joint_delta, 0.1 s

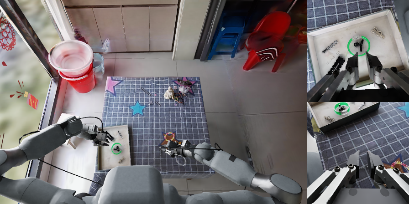R joints 37 6 -104 126 56 -13 -17, 338 -123 134, 30 64 -71, 91 -42 0, 17. L joints -56 -24 113 -108 -42 10 49, 366 213 128, -4 -42 -91, -100 9 0, 13. Camera 4 -39 1291, 50 -3 -87, -1 -100 2

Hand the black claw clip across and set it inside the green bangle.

done
